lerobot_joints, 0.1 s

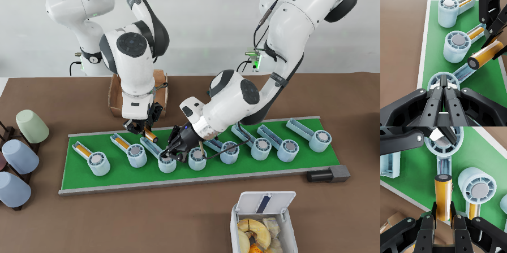R joints 22 7 4 -119 -1 127 -12, 505 -152 113, 0 -1 -100, 64 -76 0, 21. L joints 1 40 -46 -100 -12 154 67, 585 -89 97, 5 -64 -77, -100 -8 0, 0. Camera 1055 -47 880, -59 4 -80, 4 100 2
{"right_j1.pos": 22.4, "right_j2.pos": 7.2, "right_j3.pos": 3.7, "right_j4.pos": -119.4, "right_j5.pos": -1.4, "right_j6.pos": 127.2, "right_j7.pos": -12.0, "right_grip.pos": 24, "left_j1.pos": 1.0, "left_j2.pos": 39.9, "left_j3.pos": -46.1, "left_j4.pos": -100.4, "left_j5.pos": -12.4, "left_j6.pos": 154.2, "left_j7.pos": 66.9, "left_grip.pos": 0}

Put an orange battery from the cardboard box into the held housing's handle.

{"right_j1.pos": 22.4, "right_j2.pos": 10.3, "right_j3.pos": 3.8, "right_j4.pos": -117.7, "right_j5.pos": -1.8, "right_j6.pos": 128.9, "right_j7.pos": -13.3, "right_grip.pos": 0, "left_j1.pos": 1.0, "left_j2.pos": 40.1, "left_j3.pos": -45.8, "left_j4.pos": -101.3, "left_j5.pos": -12.3, "left_j6.pos": 154.8, "left_j7.pos": 67.2, "left_grip.pos": 0}
